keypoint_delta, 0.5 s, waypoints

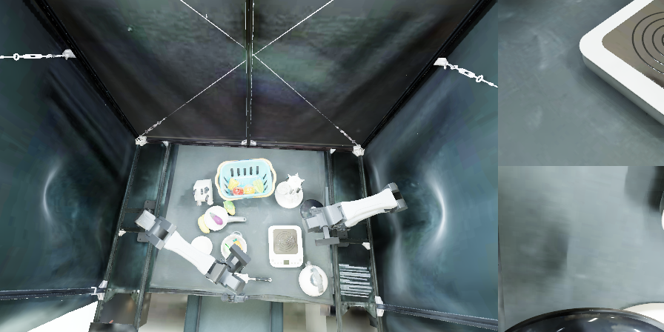R 296 1199 300, -2 98 20, -99 0 -13, 23. L -20 1273 116, 58 55 60, 72 1 -70, 28. Camera 1331, 0 92 39, 100 0 0

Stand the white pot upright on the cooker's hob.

R500500500477501497522500503 L501512501498499502504500495
